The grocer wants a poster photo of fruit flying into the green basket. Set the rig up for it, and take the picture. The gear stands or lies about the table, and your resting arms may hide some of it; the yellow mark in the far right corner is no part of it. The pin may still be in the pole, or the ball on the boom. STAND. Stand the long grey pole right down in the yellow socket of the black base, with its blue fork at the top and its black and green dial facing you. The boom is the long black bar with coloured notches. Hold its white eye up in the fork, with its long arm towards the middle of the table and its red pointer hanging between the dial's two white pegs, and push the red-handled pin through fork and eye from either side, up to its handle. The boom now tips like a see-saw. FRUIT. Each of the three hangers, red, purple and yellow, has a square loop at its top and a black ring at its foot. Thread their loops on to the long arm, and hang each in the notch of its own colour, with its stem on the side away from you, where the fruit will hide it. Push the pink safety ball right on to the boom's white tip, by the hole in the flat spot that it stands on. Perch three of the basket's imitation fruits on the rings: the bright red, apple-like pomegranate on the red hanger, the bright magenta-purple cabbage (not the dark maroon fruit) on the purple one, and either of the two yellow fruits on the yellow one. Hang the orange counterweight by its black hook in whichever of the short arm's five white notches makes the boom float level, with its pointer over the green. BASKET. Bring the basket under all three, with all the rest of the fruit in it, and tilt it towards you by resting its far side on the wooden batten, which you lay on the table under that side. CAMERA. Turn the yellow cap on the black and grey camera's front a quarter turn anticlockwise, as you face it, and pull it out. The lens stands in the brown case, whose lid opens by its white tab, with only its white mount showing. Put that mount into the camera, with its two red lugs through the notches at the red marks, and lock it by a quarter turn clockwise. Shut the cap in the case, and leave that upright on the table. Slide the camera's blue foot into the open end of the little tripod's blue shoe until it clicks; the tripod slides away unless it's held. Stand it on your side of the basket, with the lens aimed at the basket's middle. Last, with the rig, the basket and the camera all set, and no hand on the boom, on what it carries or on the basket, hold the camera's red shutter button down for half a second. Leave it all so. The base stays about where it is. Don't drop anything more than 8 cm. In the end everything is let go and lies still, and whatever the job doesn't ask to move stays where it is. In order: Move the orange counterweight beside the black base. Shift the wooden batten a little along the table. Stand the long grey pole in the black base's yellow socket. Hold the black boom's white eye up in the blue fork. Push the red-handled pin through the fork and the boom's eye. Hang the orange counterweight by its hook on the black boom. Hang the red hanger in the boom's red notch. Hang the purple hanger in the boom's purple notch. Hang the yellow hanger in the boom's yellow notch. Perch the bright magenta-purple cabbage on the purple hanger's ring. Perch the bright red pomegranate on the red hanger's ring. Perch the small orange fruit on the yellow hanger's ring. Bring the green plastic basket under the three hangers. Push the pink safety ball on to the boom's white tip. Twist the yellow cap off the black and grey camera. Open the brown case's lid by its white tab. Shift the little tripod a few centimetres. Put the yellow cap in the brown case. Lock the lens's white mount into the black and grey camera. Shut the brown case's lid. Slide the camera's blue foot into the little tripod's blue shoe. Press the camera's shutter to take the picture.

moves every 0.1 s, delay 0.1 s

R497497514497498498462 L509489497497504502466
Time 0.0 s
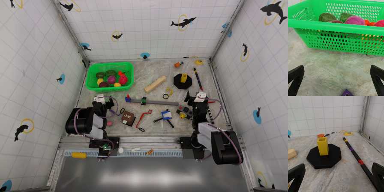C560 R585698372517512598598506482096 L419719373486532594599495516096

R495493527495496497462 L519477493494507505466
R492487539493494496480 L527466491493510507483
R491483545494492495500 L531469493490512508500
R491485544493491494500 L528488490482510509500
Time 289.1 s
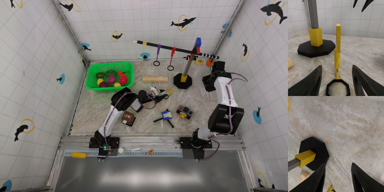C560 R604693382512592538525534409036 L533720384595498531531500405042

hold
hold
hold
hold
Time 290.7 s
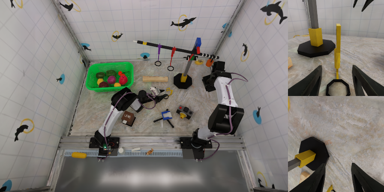C560 R604693382512592538525534409036 L533720384595498531531500405042

hold
hold
hold
hold
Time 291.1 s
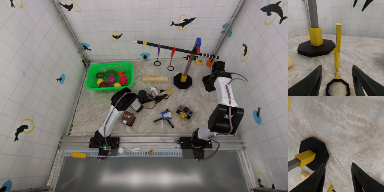C560 R604693382512592538525534409036 L533721384595499531531500405042

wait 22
L512500502
L522501504500499501500
L525502505
L524507503498498502500
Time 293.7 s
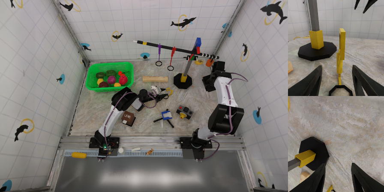C560 R604693382512592538525534409036 L536719386595497531531501405042

L521511502497498503500
L517512503497497503500
L513510504498497502500
L511508503499497502500
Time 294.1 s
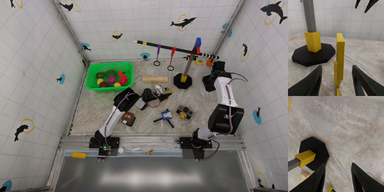C560 R604693382512592538525534409036 L542719387595498531531500405042

L511507502
L511506501
L511506500
L509506500
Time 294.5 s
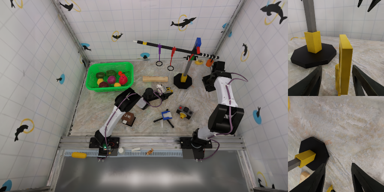C560 R604693382512592538525534409036 L545719389595498532532500405042

L508507500
L506506499
L505506498
L504506497
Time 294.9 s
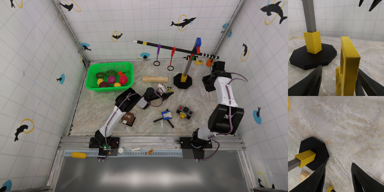C560 R604693382512592538525534409036 L546720389595499532532500405042

L504505497
L504505498
L504505498
L503505498
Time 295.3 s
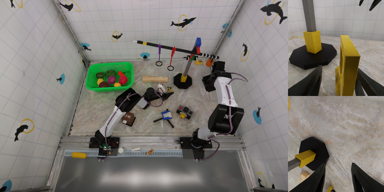C560 R604693382512592538525534409036 L547720389594499533533500406042

L502503499
hold
hold
L500499500500500500460
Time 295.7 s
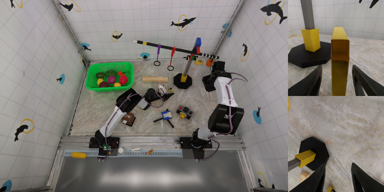C560 R604693382512592538525534409036 L547721388594500533533499406042

L500499500500501500460
L500499500500501500481
L500499500500501500489
L500499500500501500489
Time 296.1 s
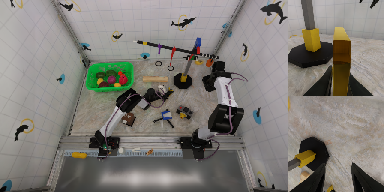C560 R604693382512592538525534409036 L548721389594500533533499406013

L499499499501501500489
hold
hold
hold
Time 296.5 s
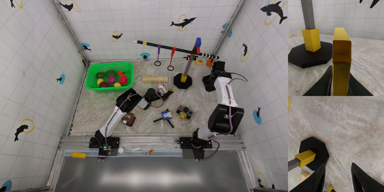C560 R604693382512592538525534409036 L548721389594500533533499406013

hold
hold
hold
hold
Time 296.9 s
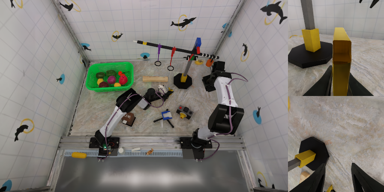C560 R604693382512592538525534409036 L548721389594500533533500406013

hold
hold
hold
hold
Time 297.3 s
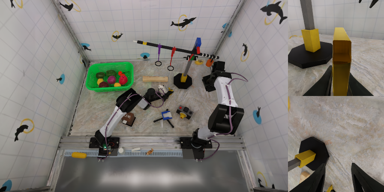C560 R604693382512592538525534409036 L548721388594500533533500406013

hold
hold
hold
hold
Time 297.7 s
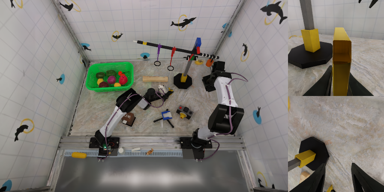C560 R604693382512592538525534409036 L548721388594500533533500406013

hold
hold
hold
hold
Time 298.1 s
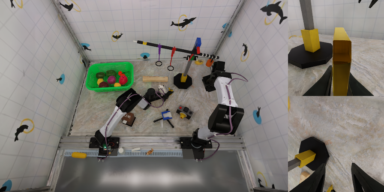C560 R604693382512592538525534409036 L548721388594500533533500406013

hold
hold
hold
hold
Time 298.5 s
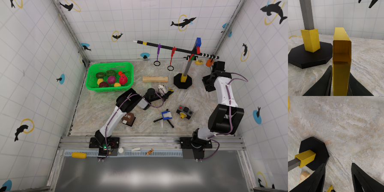C560 R604693382512592538525534409036 L548721388594500533533500406013

hold
hold
hold
hold
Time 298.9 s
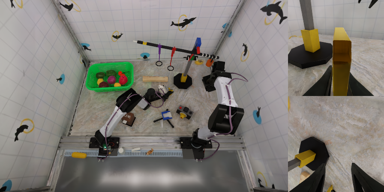C560 R604693382512592538525534409036 L548721388594500533533500406013

hold
hold
hold
hold
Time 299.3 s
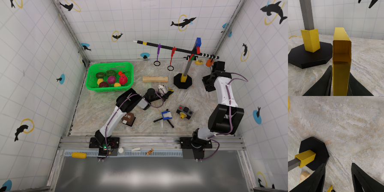C560 R604693382512592538525534409036 L548721388594500533533500406013

hold
hold
hold
hold
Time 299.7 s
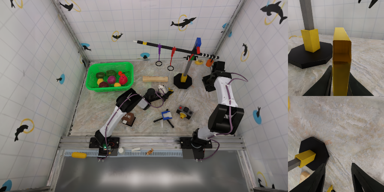C560 R604693382512592538525534409036 L548721388594500533533500406013

hold
hold
hold
hold
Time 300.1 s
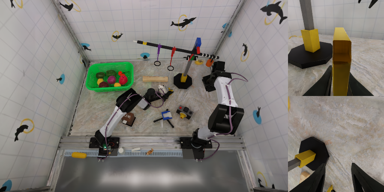C560 R604693382512592538525534409036 L548721388594500533533500406013

hold
hold
hold
hold
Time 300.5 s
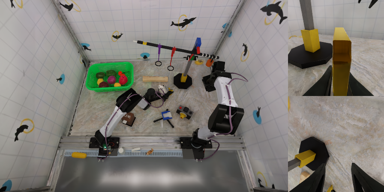C560 R604693382512592538525534409036 L548721388594500533533500406013

hold
hold
L499488501499499500490
L497476502
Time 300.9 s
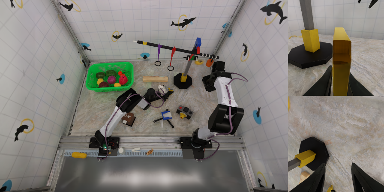C560 R604693382512592538525534409036 L548721388594500533533500406013

L489465505499497500490
L484454508498496499490
L472443514499493497490
L461439520498489496490
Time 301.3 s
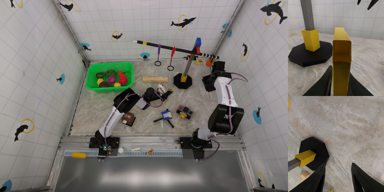C560 R604693382512592538525534409036 L545717387594503533534498406013

L450441525498485496490
L445444528497482497490
L444445530497478497490
L443446531497476497490
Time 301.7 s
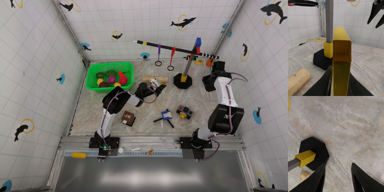C560 R604693382512592538525534409036 L528700393588502547547496412013

L444447531499474497490
L444449532499472498490
L444450532500471498490
L442450531500470499490
